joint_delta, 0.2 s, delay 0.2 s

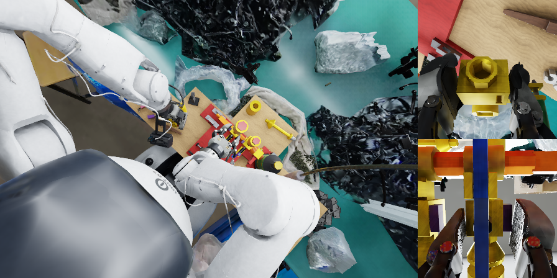R joints -149 102 128 -123 -55 -23 78, 369 -34 188, 81 -1 -59, 2 100 1, 43. L joints 130 57 -112 -131 71 -20 2, 258 144 188, -4 -30 -95, -49 84 -24, 46. Camera 241 -31 985, 6 6 -100, 69 -73 0

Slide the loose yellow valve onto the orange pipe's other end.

R500500500500500500500457 L493420506561450484641455
